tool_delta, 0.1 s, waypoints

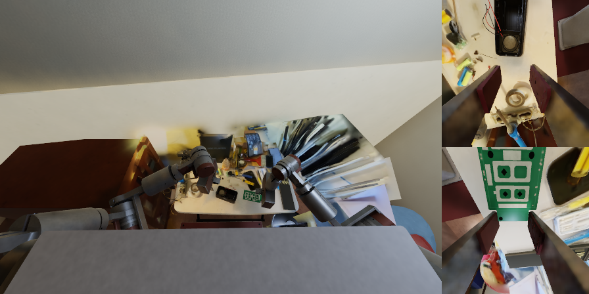R 231 833 282, 1 100 0, 21 0 98, 38. L -49 772 328, 13 99 -3, -27 1 -96, 34. Base. Camera 890, 0 79 61, 100 0 0

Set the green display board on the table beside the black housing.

R497498536501500503496 L540486523499484509499 B500500499
